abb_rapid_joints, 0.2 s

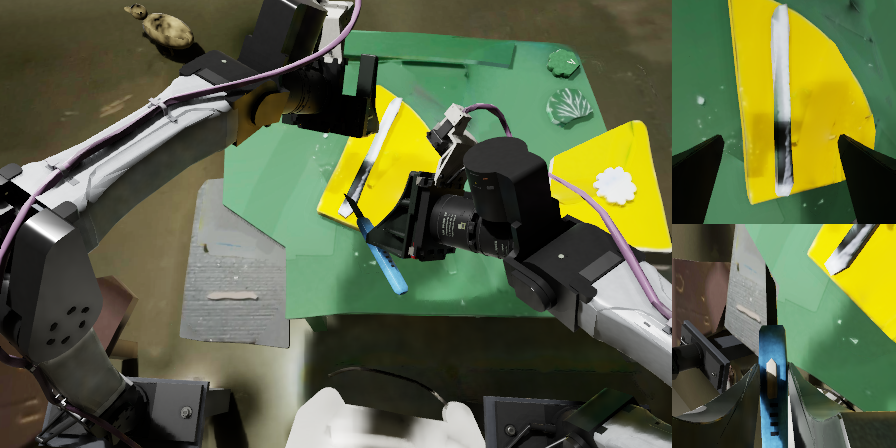R joints 36 76 45 -8 -22 41, 234 -34 142, 36 72 -59, 25 -68 -68, 21. L joints -30 112 88 -24 12 -20, 412 17 123, 47 -51 -72, -36 -86 37, 87. Camera 54 2 723, 31 4 -95, 5 -100 -2
T_ROB_R: MoveAbsJ [36.3,76.0,44.8,-8.3,-21.7,41.1], vmax, fine, tool0;
T_ROB_R: g_MoveTo 20.8;
T_ROB_L: MoveAbsJ [-30.2,112.3,88.2,-23.5,11.7,-19.9], vmax, fine, tool0;
T_ROB_L: g_MoveTo 86.8;

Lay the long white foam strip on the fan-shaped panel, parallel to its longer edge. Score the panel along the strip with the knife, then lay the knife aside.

T_ROB_R: MoveAbsJ [38.2,78.4,41.6,-5.5,-19.5,28.3], vmax, fine, tool0;
T_ROB_R: g_MoveTo 0.0;
T_ROB_L: MoveAbsJ [-30.3,112.5,90.1,-24.3,9.8,-19.3], vmax, fine, tool0;
T_ROB_L: g_MoveTo 86.6;
